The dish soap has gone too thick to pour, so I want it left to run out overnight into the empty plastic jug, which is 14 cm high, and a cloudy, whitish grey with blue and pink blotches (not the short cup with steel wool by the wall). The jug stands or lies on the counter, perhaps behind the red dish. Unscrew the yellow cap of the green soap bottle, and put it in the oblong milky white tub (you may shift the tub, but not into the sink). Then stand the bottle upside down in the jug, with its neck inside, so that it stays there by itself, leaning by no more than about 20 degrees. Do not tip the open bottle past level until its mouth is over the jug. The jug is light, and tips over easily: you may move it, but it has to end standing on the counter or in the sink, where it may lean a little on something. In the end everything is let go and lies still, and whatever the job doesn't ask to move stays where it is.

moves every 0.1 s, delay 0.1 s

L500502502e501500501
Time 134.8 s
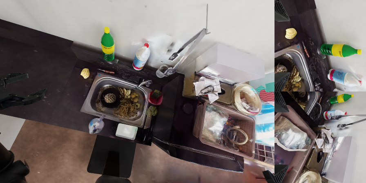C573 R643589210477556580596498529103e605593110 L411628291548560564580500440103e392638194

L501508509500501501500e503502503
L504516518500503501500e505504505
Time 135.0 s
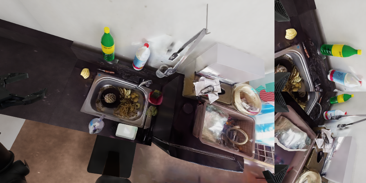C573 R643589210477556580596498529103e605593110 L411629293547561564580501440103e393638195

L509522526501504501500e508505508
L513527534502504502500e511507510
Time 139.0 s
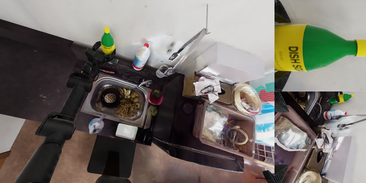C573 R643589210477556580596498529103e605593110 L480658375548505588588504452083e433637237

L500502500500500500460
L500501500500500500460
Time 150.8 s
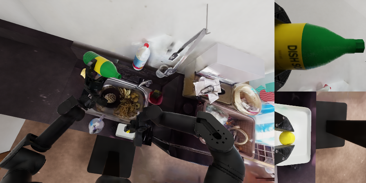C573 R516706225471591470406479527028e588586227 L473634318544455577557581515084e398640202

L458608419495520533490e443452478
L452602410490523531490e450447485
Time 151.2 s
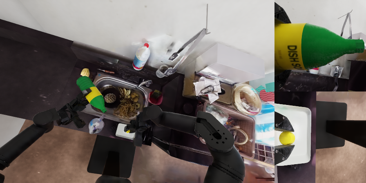C573 R516706225471591470406479527028e588586227 L457673283580487559520598495084e379622196

L467536454491511512490e484473501
L484514481495504505490e494488501
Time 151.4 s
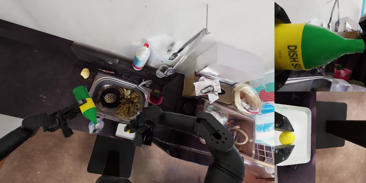C573 R516706225471591470406479527028e588586227 L449680273586498552510599488084e375617196

L495504494
L498501498
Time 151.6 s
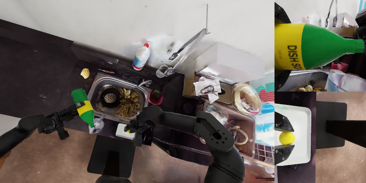C573 R516706225471591470406479527028e588586227 L448681272586500551509599486084e374615196

hold
hold
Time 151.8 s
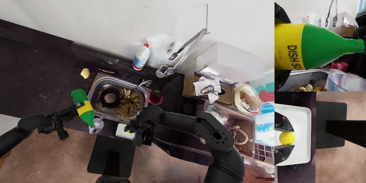C573 R516706225471591470406479527028e588586227 L448681272586500551508599486084e374615195

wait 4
R499505499 L500498500503500502490
R498511498 L501495500506500504490
R498515497 L501490499510500506490
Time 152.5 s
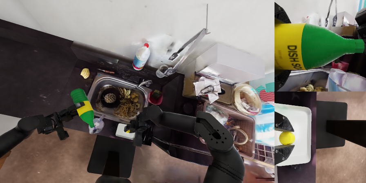C573 R516708224471591470406479527029e587587227 L448680272586500551506599490084e373613195

R498515497 L501488497513501508490
R498514497 L501488495514501509490
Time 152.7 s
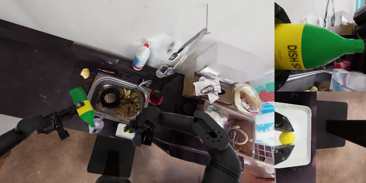C573 R515711224471591470406479527028e586589227 L448677273586500551500600500084e372610195

R498514497e499517498 L502488494513501509490
R498515498e500518497 L503489492513501509490
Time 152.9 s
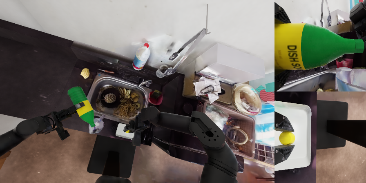C573 R515714224472591470406479527028e586592227 L448674273586500551493599511084e370606195

R496514498 L503490491513501509490
R497513497 L504491489513500508490
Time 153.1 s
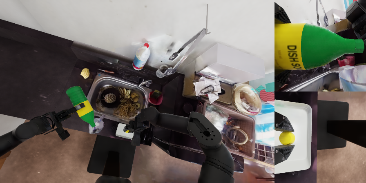C573 R515717223471591470406479527028e585595226 L449671272586500551487597522084e369602194

R497513497 L505492488512500509490
R498508498499499500515 L505493488512500509490
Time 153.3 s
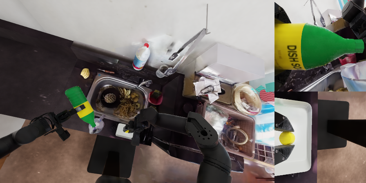C573 R515719223471591470406479527028e585597226 L450669270586500552481593531084e368600193

R499503498499499500515e502509496 L504493488512501508490
R499500500500500500512e506507495 L504493488512500507490
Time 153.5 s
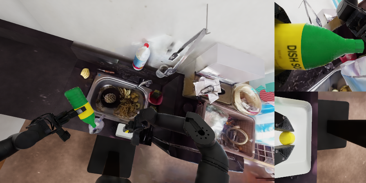C573 R515720223472591469406480526037e585598226 L451667268586501551476588540084e368599191

R498498499500501501505 L504493489512499508490
R499493500 L505493489511499507490
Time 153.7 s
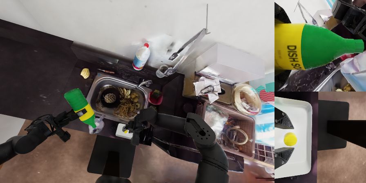C573 R514720223471591470406479527041e586599225 L452666266586501551471583548084e367598188

R501488501 L505493489511499507490
R501485504 L505494489512499507490
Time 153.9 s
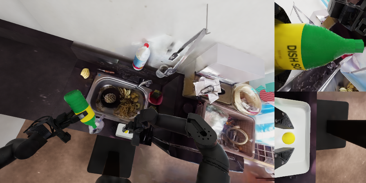C573 R515718222471591469406479527041e587598225 L454665264586502551466577555084e367598185

R501484504 L505494489512499507490
R501484504 L505496488511499507490
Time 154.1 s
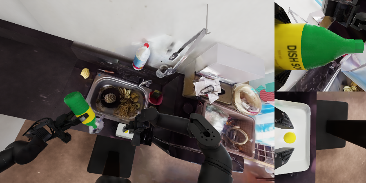C573 R515715223471591469406479527041e588596225 L455663262586502551462569561084e368598182

R501485504 L506496488511500506490
R501485504500500500509 L506497488511500506490
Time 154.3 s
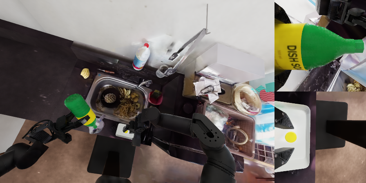C573 R515712223471591470406479527041e589594225 L456663259586502551459562567084e368599180

R501485503500500500509 L506497489512499507490
R500484503500500500516 L507497489512499506490
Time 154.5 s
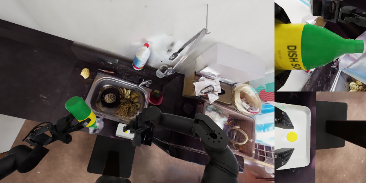C573 R516709224471591469406479527048e590592224 L458662256586503551456554572084e368600177

R500484503500500500511 L507498489511499506490
R501485504500500500519 L506499490511499506490
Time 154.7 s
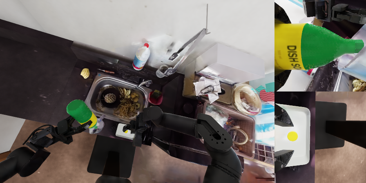C573 R516706224471591469406480527057e591590224 L459662254586503551453546576084e369601175

R501485503500500500515 L506499490511499505490
R501484502500500500525 L506501491511499505490
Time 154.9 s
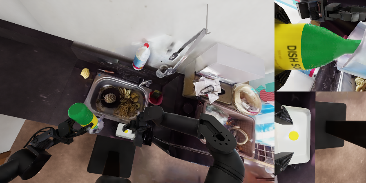C573 R516704224472591469406480527067e592588224 L461662251586502551452537579084e370602172

R501484503500500501519 L506502491511499506490
R501485503500500501528 L505502491510499506490
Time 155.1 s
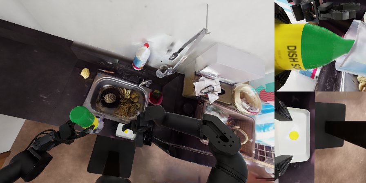C573 R517700225471591469406479527082e593586224 L462663249586503551450529582084e371604169

R501485503500500500521 L505503491510499505490
R500490502500499500514 L505504491510499504490
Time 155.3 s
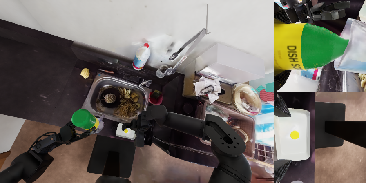C573 R517698225471591469406480527097e593585223 L464664247586503551450521584084e373606166

R499495502501499500505 L505504492509499504490
L505505493509498504490
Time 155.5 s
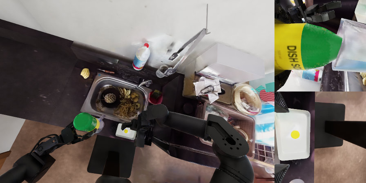C573 R517697225471591469406479527103e594584223 L465666245586503551449513585084e375608163

Re503503498 L505506493508499504490
Re503503498 L503504496505499502490
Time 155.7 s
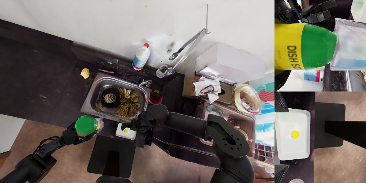C573 R517697226472591470406480526103e594584223 L466668243586503551448507585084e376610161

L502503499504499501490
L503505497504499501490
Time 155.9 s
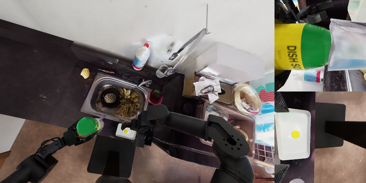C573 R517697226471591470406479526102e594584223 L466668242586503552448504585084e378612160

L502505497504499501490
L501504498
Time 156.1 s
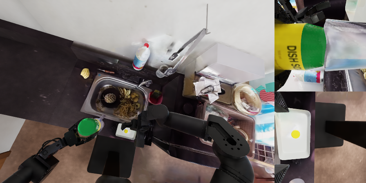C573 R517697226471591470406479526102e594584223 L467670242585503552448501585084e379613159

L501505500
L502505499502500500490
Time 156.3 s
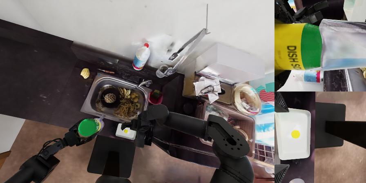C573 R517696226471591470406479526102e594584223 L467672242585503552448501585084e380615158

L502503499
L501502500
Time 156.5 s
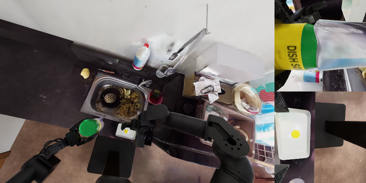C573 R517696226471591469406479526102e594584223 L467673241585503552448500585084e381616158

L501503499
L501503499
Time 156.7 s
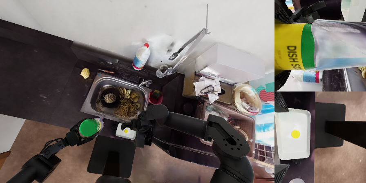C573 R517696226471591469406479526102e594585223 L467674241585503552448500585084e381617158

L502502500
L502501500
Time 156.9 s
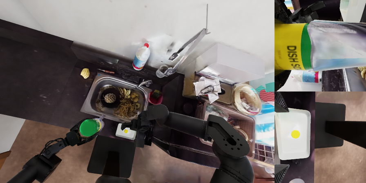C573 R517696226471591469406479526102e594585223 L467675241585503552448500585084e382618158

L501501499
L501501499
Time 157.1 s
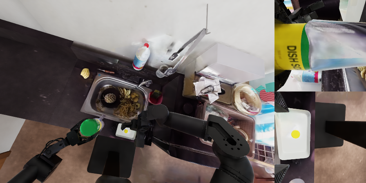C573 R517696226471591469406479526102e594585223 L467675241585503552448500585084e382618158

L501501500
L502501500
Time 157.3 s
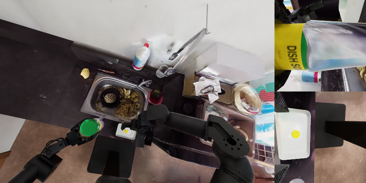C573 R517696226471591470406479526102e594585223 L467676241585503552448500585084e382619158

L501501499
L501502499
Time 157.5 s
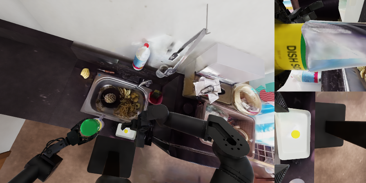C573 R517696226471591470406479526102e594585223 L467676241585502552448499585084e383619158

L501504499
L501505499
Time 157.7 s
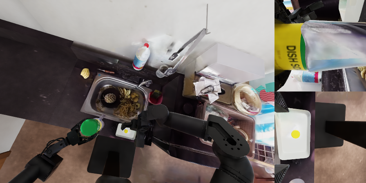C573 R517696226471591470406479526102e594585223 L467676242585502552448499585084e383620158

L501506499
L500507499
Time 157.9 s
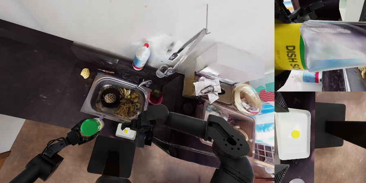C573 R517696226471591470406479526102e594585223 L467676242585501552448499585084e383620158

L500507498
L499507498
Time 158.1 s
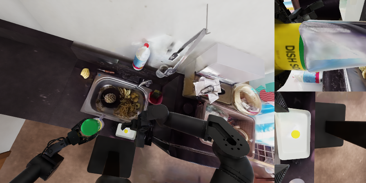C573 R517696226471591470406479526102e594585223 L467676242585500552448499585084e384621158

L499507498
L499507498
L499507498
L499507497
L499507497
L499507498
L499507498499499501521
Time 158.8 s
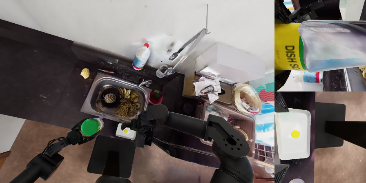C573 R517696226471591470406479526102e594585223 L467676242585500552448499585084e384621158

L499507497499499501521
L499507498499499501518
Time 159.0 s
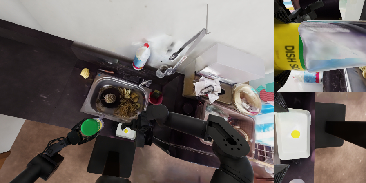C573 R517696226471591470406479526102e594585223 L467677242585501552448498585095e384621158

L501503498499500500509
L501502498
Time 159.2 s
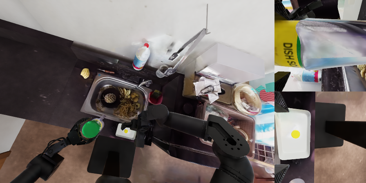C573 R517696226471591470406479526102e594585223 L467678241585502553447499585104e384621158

hold
hold
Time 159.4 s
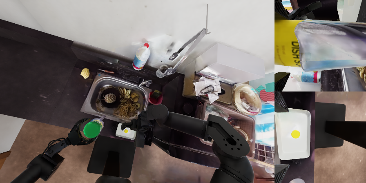C573 R517696226471591470406479526102e594585223 L467678241585502552448499585104e384621158

hold
L493493495
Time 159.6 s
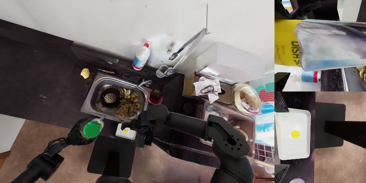C573 R517696226471591470406479526102e594585223 L467678241585502552448499585104e384621158

L485486491
L476479485
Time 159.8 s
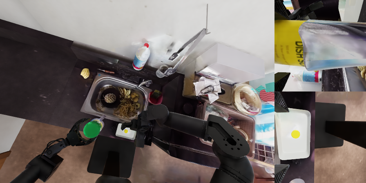C573 R517696226471591470406479526102e594585223 L464675240585501553447499585104e382618157

L471474480
L470474477
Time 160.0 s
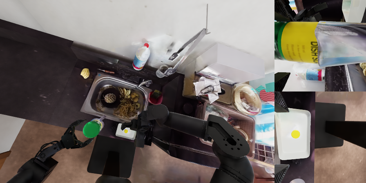C573 R517696226471591470406479526102e594585223 L458669237585500553447499585104e379611156

L470476477
L475480480
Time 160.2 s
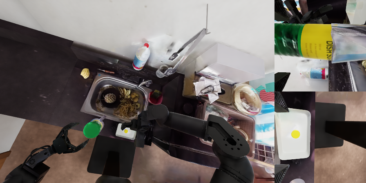C573 R517696226471591470406479526102e594585223 L452663233585500553447499585104e376604156

L480484483
L490491490
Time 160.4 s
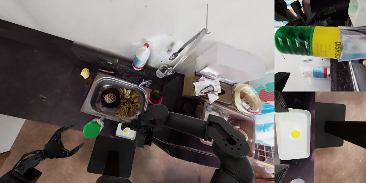C573 R517696226471591470406479526102e594585223 L448660230585501553447499585104e375598155

L497498496
L500500499
